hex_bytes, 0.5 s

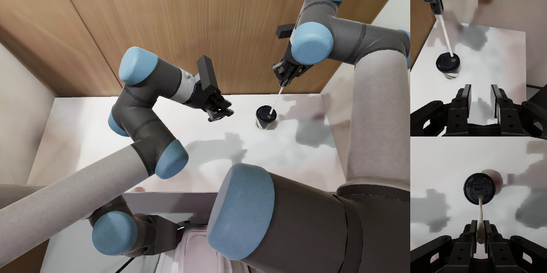R 259 543 479, 0 100 0, 99 0 17, 9. L 52 502 346, 70 70 12, 17 0 -99, 24. Camera 869, -2 89 45, 100 2 0

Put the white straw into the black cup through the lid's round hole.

7EB8088D6800800800E558017FE7FB800800800B8D
